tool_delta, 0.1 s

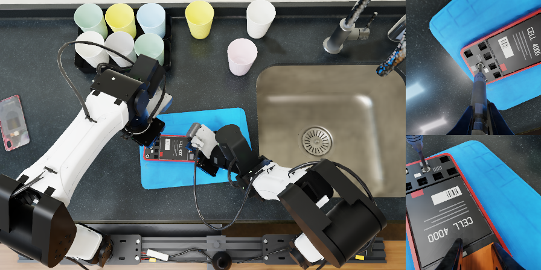R -38 862 203, -71 60 37, 46 0 89, 25. L -149 768 210, -2 100 -4, 83 -1 -56, 14. Camera 887, -1 96 26, 100 1 0

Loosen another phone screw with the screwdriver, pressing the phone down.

R490498500501497501501 L497501510499496444486
